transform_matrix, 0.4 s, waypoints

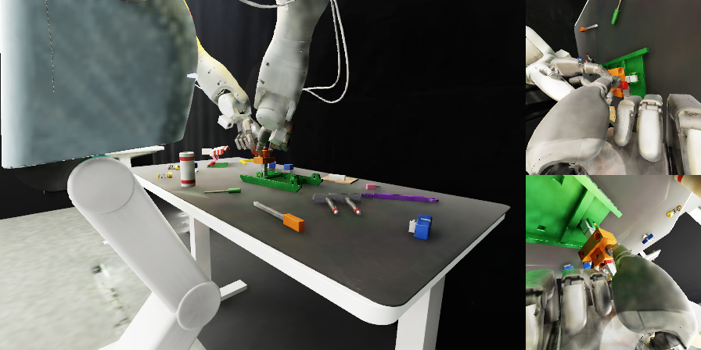R 460 21 94, -6 50 -86, -99 -11 0, 25, tips -36 -79 201, -33 -110 201, -18 -75 101, 2 -78 93, 20 -85 82. L 453 62 95, -52 -60 -61, 66 17 -73, 10, tips -41 91 191, -42 110 193, -21 77 100, 0 79 94, 18 86 83. Camera -139 -683 200, 63 75 -19, 77 -64 0
right matrix: 0.096 -0.994 -0.057 0.460 -0.857 -0.112 0.503 0.021 -0.506 0.000 -0.863 0.094; gripper: 0.025; thumb: -0.036 -0.079 0.201; index: -0.033 -0.110 0.201; middle: -0.018 -0.075 0.101; ring: 0.002 -0.078 0.093; little: 0.020 -0.085 0.082
left matrix: -0.543 0.663 -0.516 0.453 0.779 0.169 -0.603 0.062 -0.313 -0.730 -0.608 0.095; gripper: 0.010; thumb: -0.041 0.091 0.191; index: -0.042 0.110 0.193; middle: -0.021 0.077 0.100; ring: 0.000 0.079 0.094; little: 0.018 0.086 0.083

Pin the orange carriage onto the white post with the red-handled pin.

right matrix: 0.096 -0.994 -0.055 0.460 -0.857 -0.111 0.503 0.021 -0.506 -0.001 -0.862 0.094; gripper: 0.000; ring: 0.002 -0.078 0.094
left matrix: -0.543 0.663 -0.515 0.455 0.779 0.169 -0.604 0.055 -0.313 -0.729 -0.608 0.095; gripper: 0.000; thumb: -0.041 0.090 0.191
